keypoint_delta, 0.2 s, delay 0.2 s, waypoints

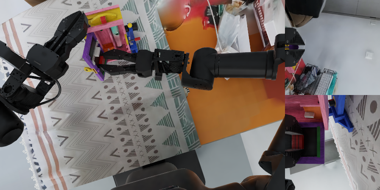R -131 666 115, -99 13 8, -12 -29 -95, 32. L -161 505 202, 51 20 83, 85 -22 -47, 9. Camera 808, 1 100 -1, 100 -1 0

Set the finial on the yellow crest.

R500501498496489471503507532 L500508495493512502509508493
